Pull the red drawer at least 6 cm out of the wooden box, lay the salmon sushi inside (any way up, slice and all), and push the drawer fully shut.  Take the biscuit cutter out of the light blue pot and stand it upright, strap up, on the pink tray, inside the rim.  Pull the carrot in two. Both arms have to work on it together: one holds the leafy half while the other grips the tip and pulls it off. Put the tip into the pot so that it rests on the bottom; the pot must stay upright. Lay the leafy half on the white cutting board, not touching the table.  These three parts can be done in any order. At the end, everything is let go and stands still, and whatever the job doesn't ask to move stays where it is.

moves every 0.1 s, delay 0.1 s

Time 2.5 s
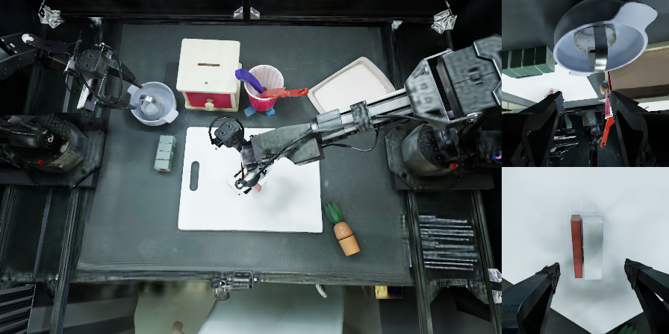C575 R506685293494600506570500571061 L437672339574566487524493597047

R497495494500497500500 L505500508495501496500
R497496496 L504500508495501496500
R498498496 L503499508496500496500
R499499498 L503497505498500497500
L503495504
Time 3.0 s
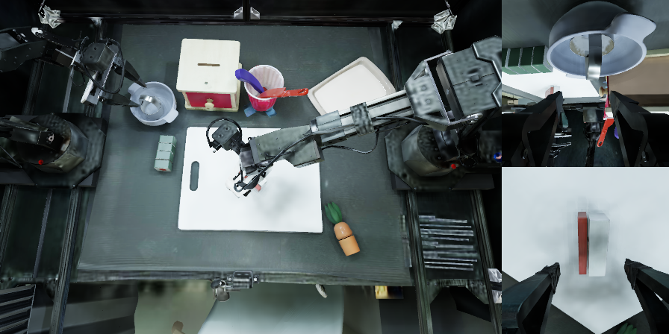C575 R505684292493600506568500573061 L438674341575563480525501597047

L503495503
L503495503
L502495502
L502495503
L502496502
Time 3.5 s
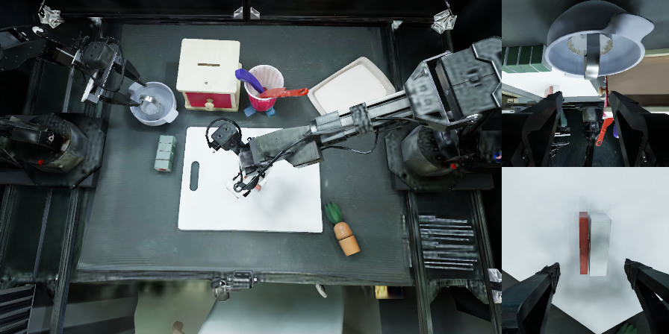C575 R505684292493600506568500573061 L438674341575563480525501597047

L501497501
L500498501
hold
hold
hold
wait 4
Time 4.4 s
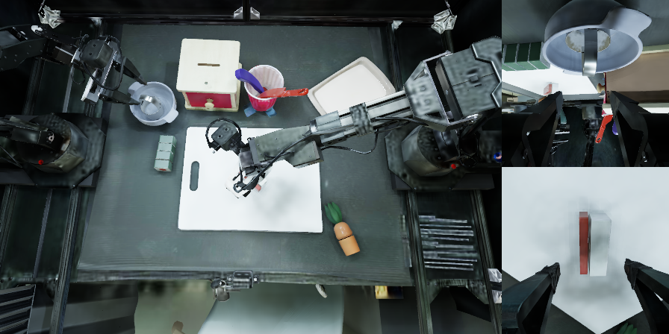C575 R505684292493600506568500573061 L438673342576562480525500597047

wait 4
R500504501 L501505500500499500495
R500509502 L502509500500498500495
R501514503501500500494 L502514499499497500494
R502516504501501499494 L501516496
R503515504 L500516495
R503514504 L500514495
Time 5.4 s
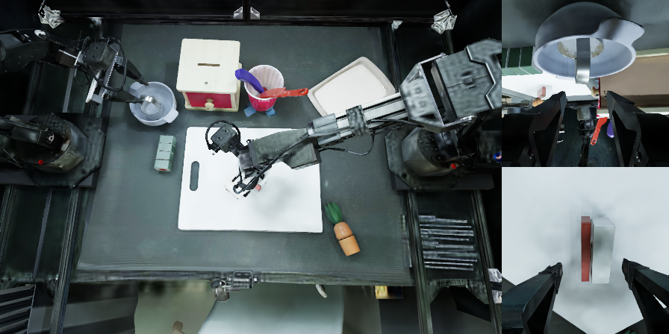C575 R505687292493600507568500574056 L439676344577561484522498598040

R503512504 L500513494
R503512503 L500512494
R504512503 L500512493
R503511504 L500512493
R504508503 L500509493
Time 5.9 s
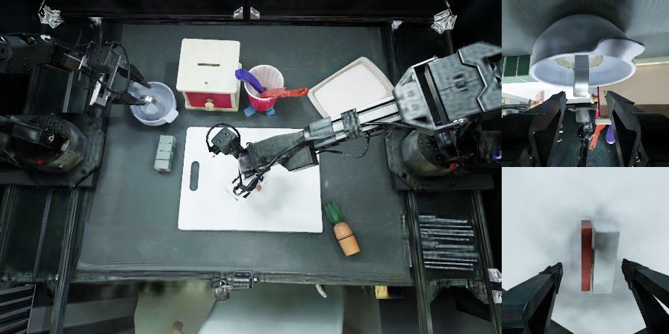C575 R504691292493600507568500574056 L439680344578561485521498598040

R504506504 L499506493
R503504503 L499504493
R504504503 L499504492
R503503503 L499504492
R502502503 L499505492
R502502502 L500503494
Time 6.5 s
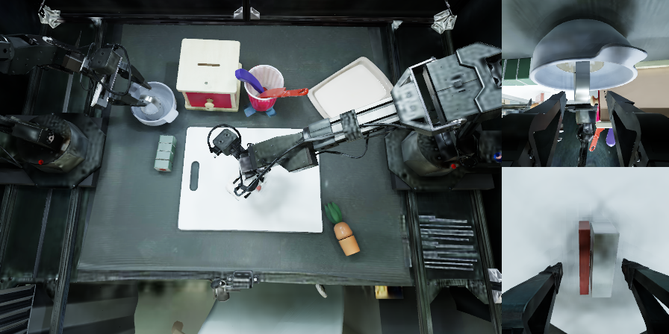C575 R505692292493600507568499573056 L439681344577561484521499598040

R501502502 L500502496
L500501497
hold
hold
hold
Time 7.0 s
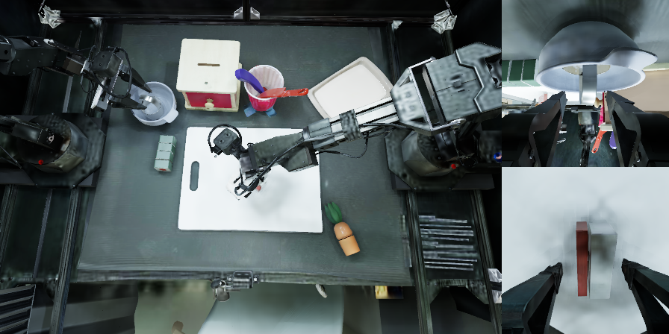C575 R505693292494600507568499573056 L439682342577562483522500598040

hold
R500499500500500500460 L500500500500499500461
R500500500500500500460 L500500500500499500461
R500499500500500500460 L500499500500499500476
R500500500500500500469 L500499501500499500493
R500500500500500500469 L500499501500500500493
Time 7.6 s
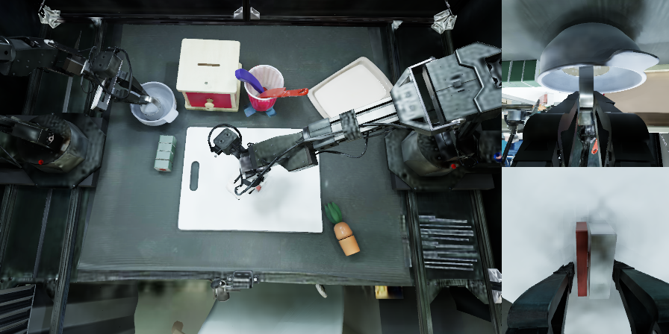C575 R505693292494600507568499573032 L439682342577562483521501598008

R500500500500500500469 L500499502501500500493
R502491498 L500491501
R503483497 L500483501
R505464495 L501466501
R506448492499502502490 L503452502
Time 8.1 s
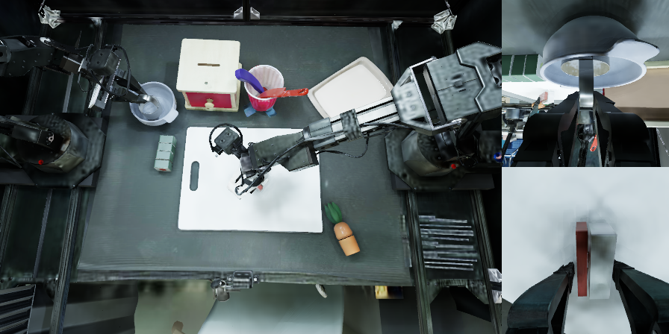C575 R507691293496600508569497573032 L439678342577562483520502598008

R505445493499507503490 L511445498
R503449493499510504490 L517445496502500499493
R501461499499515503490 L524455493
R499469503499517503490 L529464493503499499493
R498478503500513503490 L523477495
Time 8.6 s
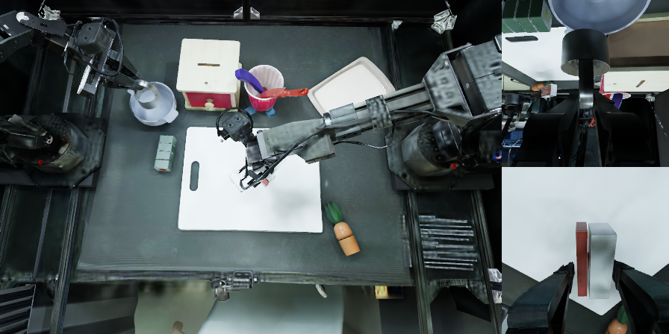C575 R510675293498600508579497561032 L445658339577562484519503598008

R498477506500515503490 L525480495502498499493
R498475509500519503490 L529480496502497499493
R498473513500522503490 L535479495503497499493
R498473513500522503490 L536479497503498499493
R499473513500522503490 L533484508502498499493
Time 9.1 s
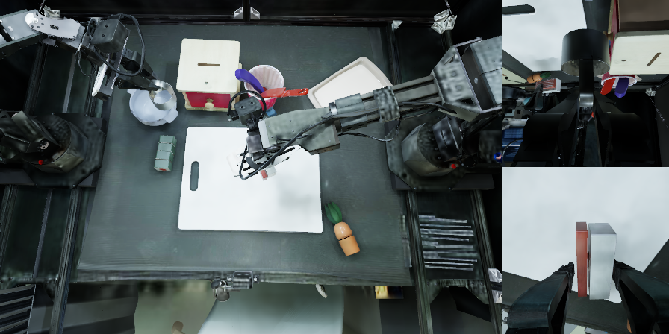C575 R511669296500600510594496535032 L457650334577562486516502599008

R499472512500522503490 L531488518
R499474512500522503490 L529492528501497499493
R499474511500521503490 L529493533
R499478508500516503490 L528494537
R499481505499511503490 L527494540502497499493
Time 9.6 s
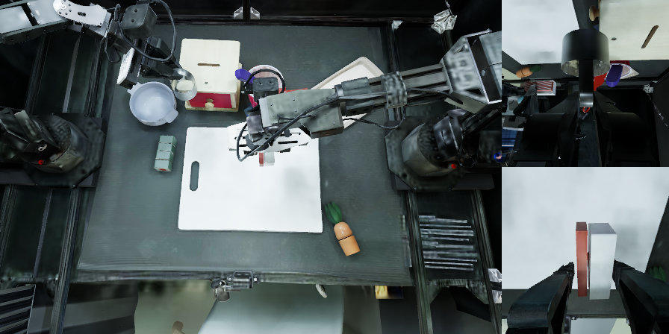C575 R512662302503599510600496501032 L469647341577562487515502599008

R498486502499505503490 L527494539501497499493
R497489500500502503490 L527494539
R497490499 L526494540
R497490499 L525494540
R497490500 L525493539502498499493
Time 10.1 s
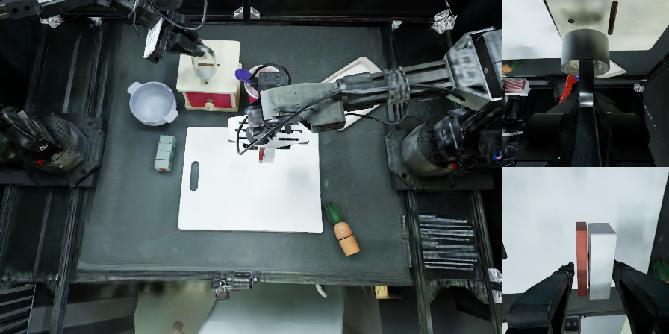C575 R513660303504599510600497494032 L480647355577562488513502599008

R497490500 L526493539502498498493
R498492500 L526492539502498498493
R499495500 L525493540501498499493
L525492539502498499493
L525491538502498498493
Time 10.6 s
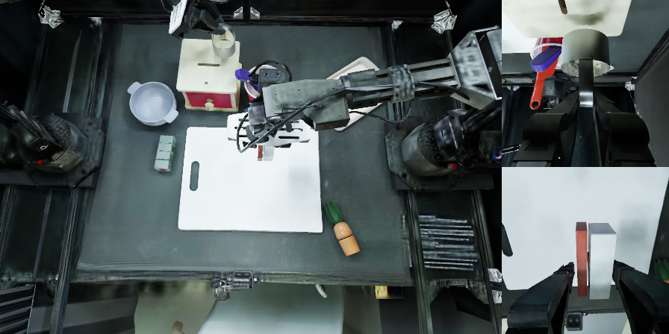C575 R512658303502599510600499494032 L492647369577563489513502599008

L527494529502497498493
L529495520502498498493
L533498508502498498493
L538498497503499498493
L541499491503500498493
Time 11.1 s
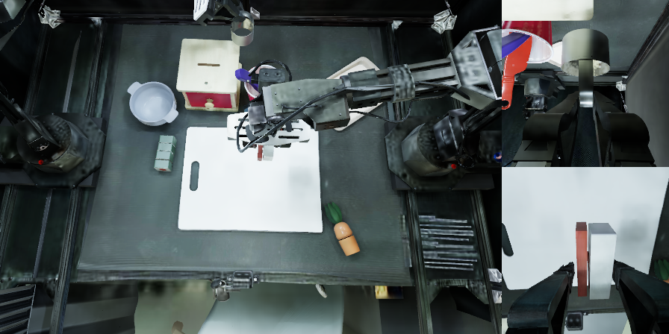C575 R512658303501599510600499494032 L503649377577563491510503600008

L541499489503501498493
L540498492502500498493
L539497493502499498493
L540498492503499497493
L540497491503499497493
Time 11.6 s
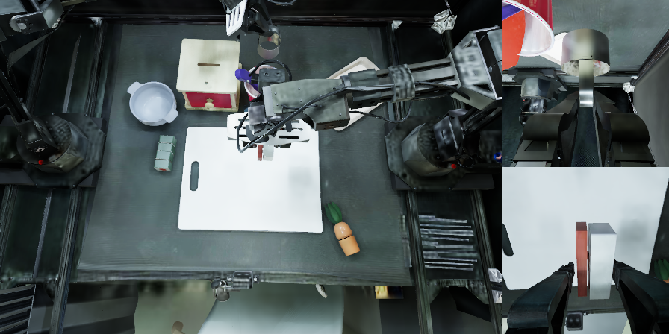C575 R512658303501599510600499494032 L519654371577563490510503599008

L540497491503499497493
L540496491503500497493
L540493492503500497493
L540494492503499497493
L540494491503499496493
